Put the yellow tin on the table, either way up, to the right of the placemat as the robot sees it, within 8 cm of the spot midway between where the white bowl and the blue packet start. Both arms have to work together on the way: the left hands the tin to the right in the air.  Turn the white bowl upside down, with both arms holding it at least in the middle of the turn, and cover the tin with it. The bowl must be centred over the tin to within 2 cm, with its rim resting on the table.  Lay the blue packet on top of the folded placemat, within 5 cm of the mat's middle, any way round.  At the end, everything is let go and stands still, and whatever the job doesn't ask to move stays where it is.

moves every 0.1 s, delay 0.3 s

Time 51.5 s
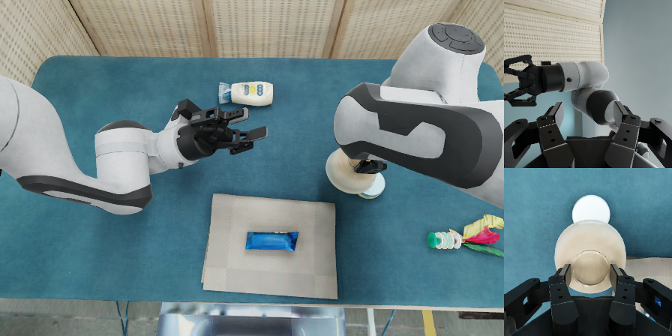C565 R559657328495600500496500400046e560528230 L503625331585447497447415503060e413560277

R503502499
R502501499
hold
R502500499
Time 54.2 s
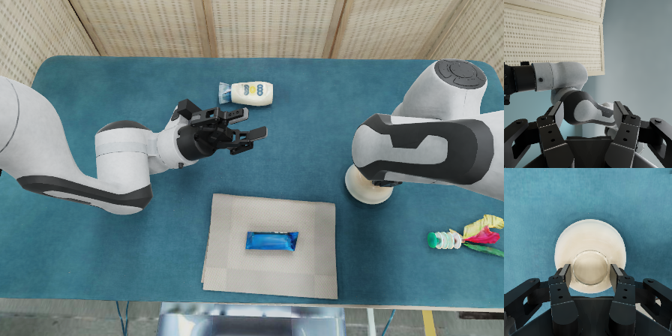C565 R574673327500600500496500400046e565532241 L503625331585447497447415503060e413560277

R500509501
R500507501
R500505501
R500505501
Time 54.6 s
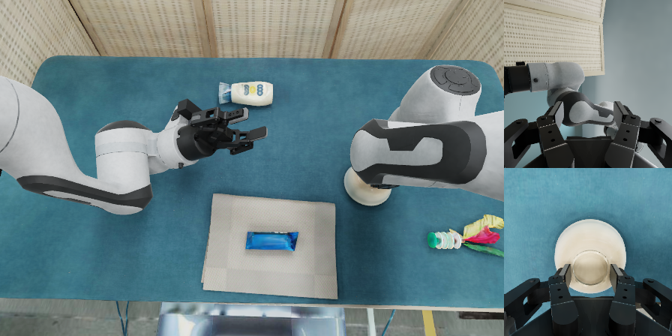C565 R574676327500600500496500400046e566533243 L503625331585447497447415503060e413560277

R499504501
R499504501
R499504501
R499504501
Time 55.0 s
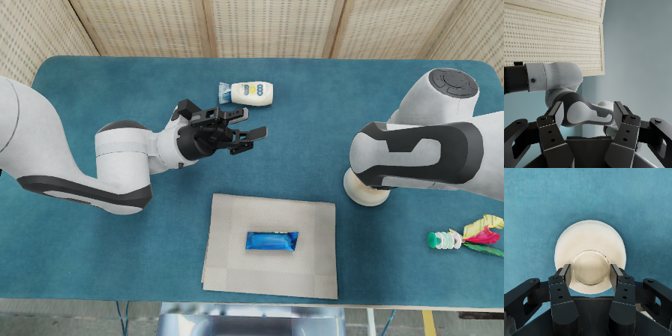C565 R574677327500600500496500400046e566534244 L503625331585447497447415503060e413560277

R499504501
R499504501
R499504501
R499504501
R499504501500500500524
R499503501500500500524
R499498501500500500524
R499492501500500500518
R500477500500500500509
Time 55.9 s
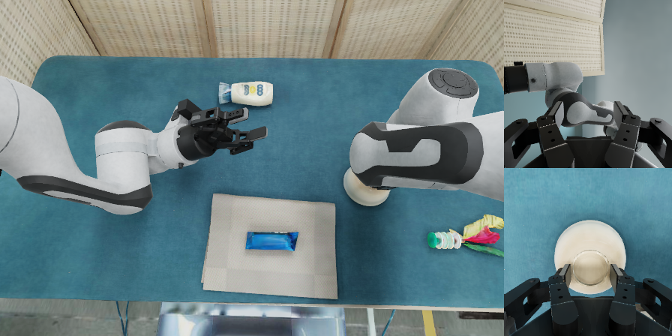C565 R574677327500600500496500400049e566534244 L503625331585447497447415503060e413560277

R499468499
R498462499
R497464499
R498476500
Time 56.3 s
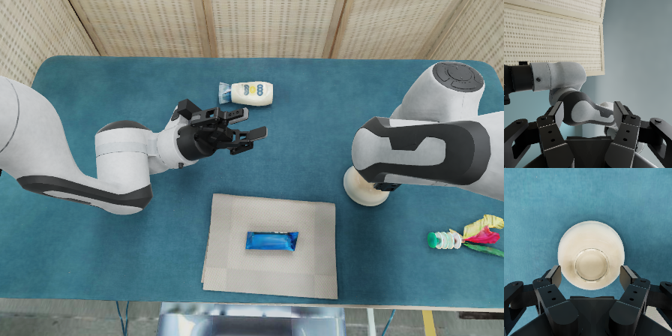C565 R574671328501600501496501400070e565532240 L503625331585447497447415503060e413560277

R499486500
R498497500
hold
hold
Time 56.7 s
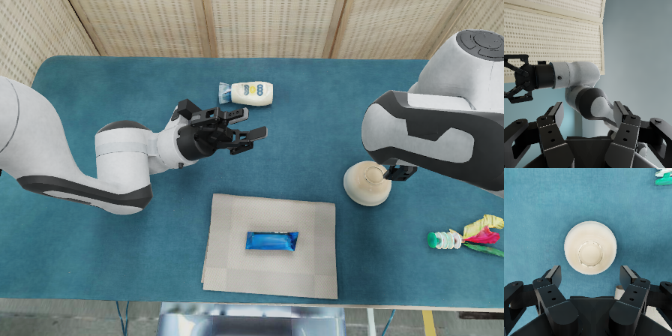C565 R574658327501600501496501400070e563529231 L503625331585447497447415503060e413560277

hold
hold
hold
hold
hold
